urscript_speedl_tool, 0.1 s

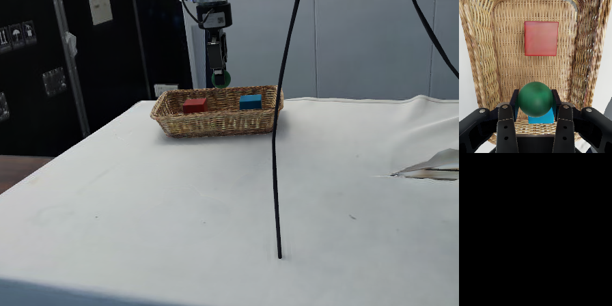R -45 275 1121, 1 100 0, 10 0 100, 44. Camera 388, -4 38 92, 100 9 0

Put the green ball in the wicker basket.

speedl(in_tool([0.004, 0.063, 0.137, 0.00, 0.00, 0.00]), a=5)
rq_move(243)
